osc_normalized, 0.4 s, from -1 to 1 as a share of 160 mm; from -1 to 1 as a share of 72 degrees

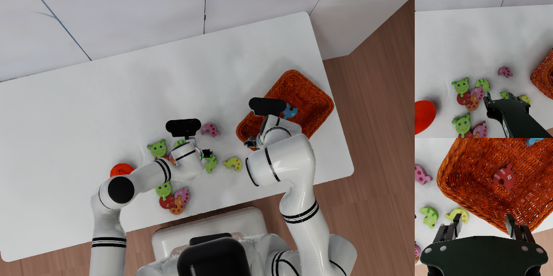R 307 -217 138, 1 0 -100, -31 -95 0, 62. L 335 -25 62, 12 -9 -99, -19 -98 6, 63. Camera 198 -24 1417, 13 -3 -99, -22 -97 0

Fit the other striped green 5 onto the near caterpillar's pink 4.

[0.000, 0.000, 0.000, 0.000, 0.000, 0.000, -0.99, -0.040, -0.050, 0.000, -0.052, 0.061, 0.451, -1.00]
